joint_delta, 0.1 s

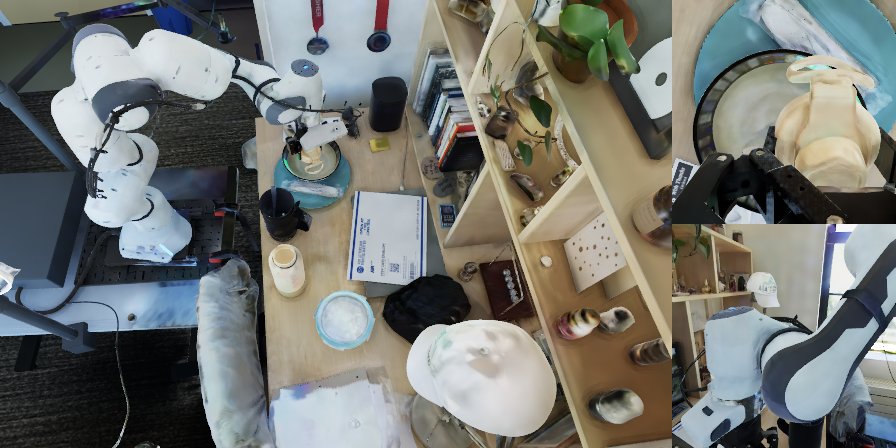R joints -16 6 39 -135 -7 138 -88, 464 193 156, -2 0 -100, -91 -41 2, 68. Camera 474 -630 1266, 4 45 -89, 100 -9 0

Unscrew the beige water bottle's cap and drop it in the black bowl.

R553586479527411547608460
